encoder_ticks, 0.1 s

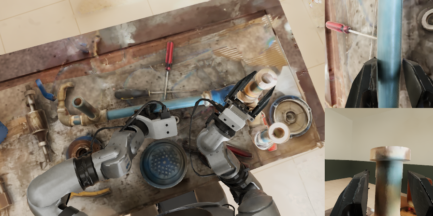R joints -16 -11 17 -43 -18 37 -68, 257 -247 205, 48 -74 48, -85 -53 4, 43. L joints -91 51 -81 -29 -40 52 -7, 303 -21 34, 46 -53 -71, -79 11 -60, 28. Camera 160 3 761, 19 -6 -98, -30 -95 0
1866,1923,2239,1563,1844,2474,1274,43,1018,2629,1124,1714,1594,2634,1974,28

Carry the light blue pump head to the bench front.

1888,1925,2242,1573,1838,2456,1263,0,1031,2628,1119,1713,1603,2618,1982,0
